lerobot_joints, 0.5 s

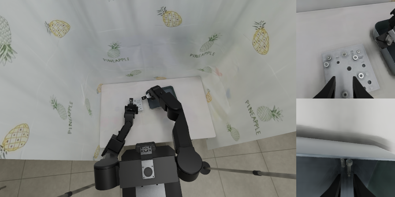R joints -66 2 90 -25 2 55 10, 601 -89 18, 23 5 -97, 91 33 23, 15. L joints 19 -10 -35 102 8 27 -66, 481 82 142, 74 -12 -67, -16 -99 -1, 22. Camera 30 -17 1292, 40 -2 -92, -10 -100 -2
{"right_j1.pos": -66.4, "right_j2.pos": 2.0, "right_j3.pos": 89.6, "right_j4.pos": -24.9, "right_j5.pos": 2.0, "right_j6.pos": 55.0, "right_j7.pos": 9.6, "right_grip.pos": 15, "left_j1.pos": 18.5, "left_j2.pos": -9.6, "left_j3.pos": -34.5, "left_j4.pos": 101.7, "left_j5.pos": 8.1, "left_j6.pos": 26.5, "left_j7.pos": -65.6, "left_grip.pos": 22}

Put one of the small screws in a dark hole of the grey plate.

{"right_j1.pos": -66.2, "right_j2.pos": 2.0, "right_j3.pos": 89.6, "right_j4.pos": -25.1, "right_j5.pos": 2.2, "right_j6.pos": 54.1, "right_j7.pos": 9.2, "right_grip.pos": 16, "left_j1.pos": 18.5, "left_j2.pos": -9.6, "left_j3.pos": -34.5, "left_j4.pos": 101.7, "left_j5.pos": 8.1, "left_j6.pos": 26.5, "left_j7.pos": -65.6, "left_grip.pos": 22}
